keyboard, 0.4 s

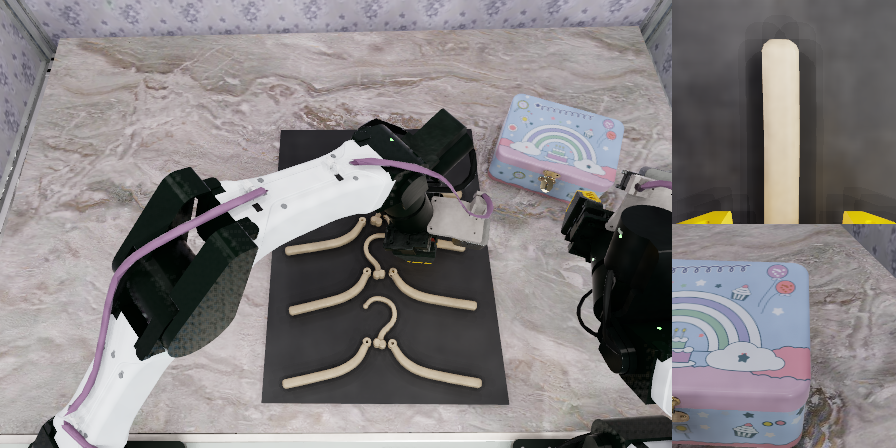R 348 579 307, 34 39 86, 93 -2 -36, 53. L 118 676 308, 35 94 2, -21 10 -97, 34. Camera 704, -2 90 44, 100 2 0

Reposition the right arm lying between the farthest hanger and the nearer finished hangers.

L> f1 s1 x1
